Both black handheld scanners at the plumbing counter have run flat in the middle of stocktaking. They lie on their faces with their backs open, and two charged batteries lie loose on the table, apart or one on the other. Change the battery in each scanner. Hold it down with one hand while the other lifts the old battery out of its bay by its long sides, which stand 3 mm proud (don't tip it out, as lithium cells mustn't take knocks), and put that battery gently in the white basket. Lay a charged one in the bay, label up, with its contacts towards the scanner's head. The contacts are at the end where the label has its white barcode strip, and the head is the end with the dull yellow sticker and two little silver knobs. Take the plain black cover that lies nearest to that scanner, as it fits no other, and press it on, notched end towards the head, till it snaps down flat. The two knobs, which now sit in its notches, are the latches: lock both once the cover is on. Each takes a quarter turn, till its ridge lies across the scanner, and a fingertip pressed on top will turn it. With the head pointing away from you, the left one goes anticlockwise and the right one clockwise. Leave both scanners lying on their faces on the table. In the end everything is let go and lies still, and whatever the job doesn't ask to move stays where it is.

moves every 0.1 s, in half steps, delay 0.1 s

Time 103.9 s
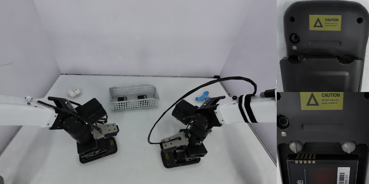C541 R548642319492600496485503599050 L457639324512598514537508408058

L495504491
L495504491
L496506493
L495506491
R502500499500500500526 L494504490497502505490
R502498499500500500526 L494504490497502505490
R502492499500500500521 L494504490497502505490
R501484502 L494504490497502505490
R503464503500502500500 L494504490497502505490
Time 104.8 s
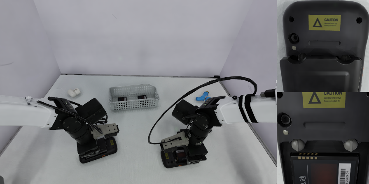C541 R548642319492600496485503599075 L457639324512598514537509407057

R504444507501504502500 L494504490495502504490
R511444522504516502500 L492504491495502504490
R522454531505526503500 L492504491495502504490
R538466544505540503500 L493504492495502504490
R546474550504548502500 L493504492
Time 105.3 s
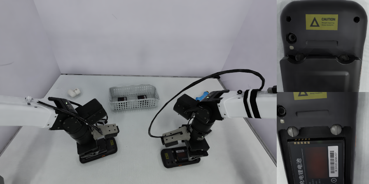C541 R550637321493600495492504600075 L456640323511598513536508407057

R544474557505552503500
R541472560507552505500
R538472559508552503500
R540474558507552502500
R540476558507552502500
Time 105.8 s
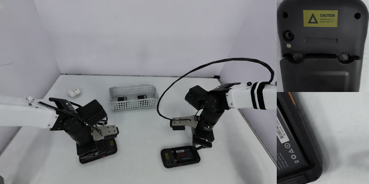C541 R559635331493600498525503597075 L456640323511599512536508407057

R543478558504554502500
R545484559504554502500
R545488559503554500500
R544490554503552500500 L501496502
R538488549503546500500 L504496505
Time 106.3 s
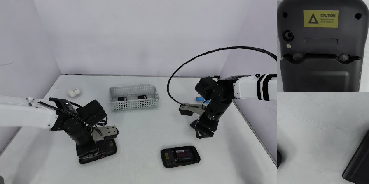C541 R568633341494600502555502583075 L456640322510599511536507407057

R530488540503538500500 L504496505
R525488534503532500500 L505496506
R522490528503528500500 L505496506
R519492525503524500500 L505496506
R518492524503520500500 L505496506
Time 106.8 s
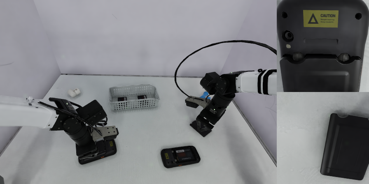C541 R573632347494600504572501569075 L456641322510599511535507407057

R515492524503518500500 L505496506
R511492519503512500500 L504496505
R511492519503512500500 L503496503
R511492519503512500500 L503498503
R511492519503512500500 L503498503
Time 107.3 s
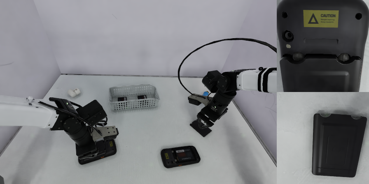C541 R575631350495600504578501562075 L456640322510599511535507407057

R510492518503510500500 L503498503
R508494512503506500500 L503498503
R504494510 L503498503
R504494510 L503498503
R502494509 L503498503
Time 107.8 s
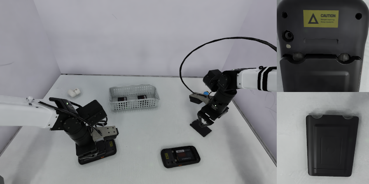C541 R576631351495600504581502559075 L456640322510599511535507407057

R502494509 L503498503
R502494509 L501498504
R504496507 L501498504
R501498504 L503498503
L503498503
L503498503
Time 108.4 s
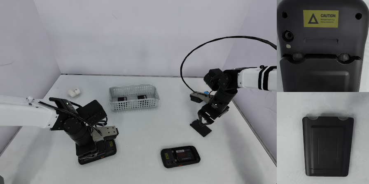C541 R577630352495600505581501558075 L456640322510599511535507407057

L501498504
L503498503
R496512511506500500500 L501502502501500502490
R494524521510502502500 L500506500500500503490
R493542532514502504500 L499512498498500504490
R493558532514502504500 L497514497497502505490
R494560524510502502500 L497516497497502505490
R498554513504502502500 L497518497494502505490
R498544507500502500500 L495520497493502504490
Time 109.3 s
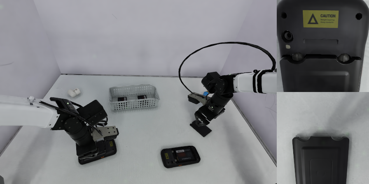C541 R576637357494599511582498558075 L456641322509599510535506407057

R500534500 L495518497493502504490
R503534492494502500500 L496520495490502504490
R504532489494500500500 L496522493489502502490
R504532486493500498500 L496522493487502501490
R504528486493500498500 L495522491487502501490
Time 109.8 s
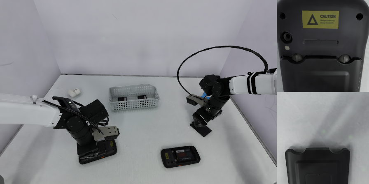C541 R575641358494599511582499557075 L456641322508599509534505406057

R504530483493500498500 L498516494490502501490
R504530483493500498500 L499510496491502502490
R504532483492500499500 L497504497491502502490
R504528483493500498500 L497504497493500501490
R505522485494500500500 L497504497493500501490
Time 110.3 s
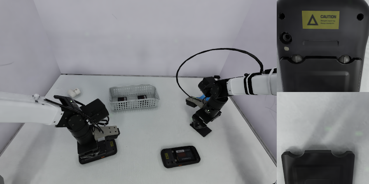C541 R575644357495600508582500557075 L456641322508599507534504406058

R504516486 L497504497494500500490
R502514487 L497504497494500500490
R502514487 L497504497494500500490
R502514487 L497504497494500500490
R504512489 L497504497
R502508493 L497504497
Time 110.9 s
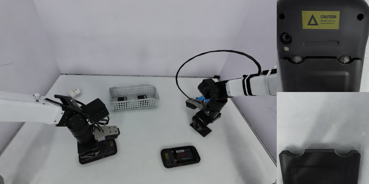C541 R576645356495600506582500557075 L456641322508600506534502406057

L497504497
L497504497
L497504497
L497504497
L497504497
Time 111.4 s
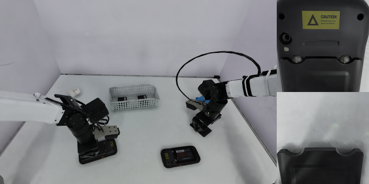C541 R576646356495600506582500557075 L456641322509600505534501406058

L497504497
R500500500499500498472 L497502497498500501514
R500500500499500498472 L497500497498500501513
R500500500499500498483 L497494497498500501511
R500500500500500500489 L497486497
R499500498500500500489 L500464503501502502500
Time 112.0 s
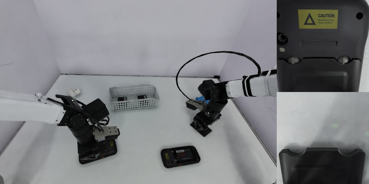C541 R576646356495600506582500557060 L456642322508600503534500406069

R499500498500500500489 L505446506501506502500
R499482498 L516440515503516503500
R499464498 L520446520502526506500
R497436497500498500490 L521454521501538510500
R495408497500496500490 L521464521499546514500
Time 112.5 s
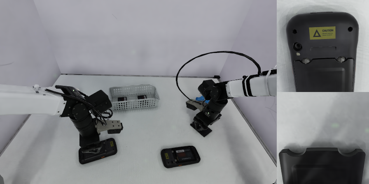C541 R576646355496600505582501557060 L460634325508600503527501404069

R482406492505486503490 L520466520499548517500
R472412480508476503490 L519466518499548517500
R460438460510464502490 L510470512500540516500
R450458448508452501490 L502476506502532514500
R446474441507446502490 L493484498503554513500
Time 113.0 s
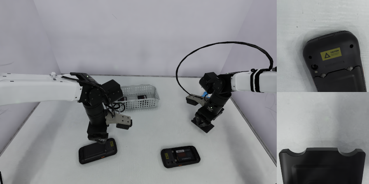C541 R573635353495600506577500564060 L466628331505600501504500400069

R450480440507444502490 L489488494504578510500
R447480445510444505490 L490492495505600509500
R444478448512444505490 L492492497507612508500
R440476452514444507490 L493492498507616505500
R438478453514444509490 L496492498507620505500
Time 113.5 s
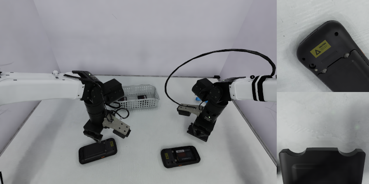C541 R565635340495600504553499585060 L466628331502600499459500409069

R439478455514444509490 L496492498507590505500
R440480452512444511490 L496492498507558505500
R437480452512442511490 L496492498507532505500
R437480452512442511490 L496492498504518505500
R438480450511444509490 L496492498504510505500
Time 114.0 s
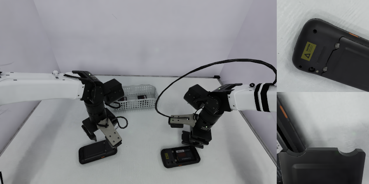C541 R555634331491599505522497597059 L466628331502600500426501433069

R442480455511448509490 L496492498504506505500
R453480464509458511490 L496492498504504505500
R464488471509466511490 L497492500
R472494474506472510490 L497492500
R473498475506474510490 L498494501
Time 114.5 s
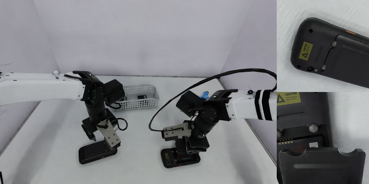C541 R548634323489599505496494600059 L466627331500600501423500436069

R474496483506478510490
R480496489506484510490
R483496493505490512490
R486500493504492510490
R489502494504494510490
